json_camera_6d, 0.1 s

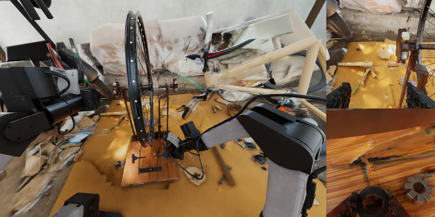R 26 244 591, -72 48 51, 25 -51 83, 32. L -275 -50 404, -6 -35 94, 100 -8 4, 57. Camera 556, -4 -85 -52
{"right": {"position": [0.026, 0.244, 0.591], "rotation": [-0.651, -0.717, -0.248, 0.245, -0.508, 0.826], "gripper": 0.032}, "left": {"position": [-0.275, -0.050, 0.404], "rotation": [-0.057, -0.935, -0.351, 0.996, -0.076, 0.040], "gripper": 0.057}}

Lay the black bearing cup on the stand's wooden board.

{"right": {"position": [0.026, 0.244, 0.592], "rotation": [-0.649, -0.717, -0.252, 0.245, -0.511, 0.824], "gripper": 0.027}, "left": {"position": [-0.275, -0.050, 0.405], "rotation": [-0.056, -0.935, -0.349, 0.996, -0.074, 0.040], "gripper": 0.056}}
